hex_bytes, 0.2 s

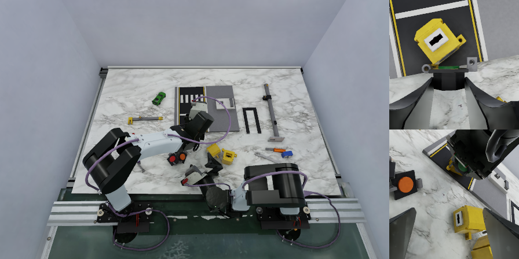R 25 760 288, -38 3 93, 75 -58 32, 85. L 5 776 438, 10 64 76, 99 1 -13, 38. Camera 840, 0 87 49, 100 0 0

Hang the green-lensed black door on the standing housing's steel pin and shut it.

80080080080080080000A8008008007FE80580DFFF
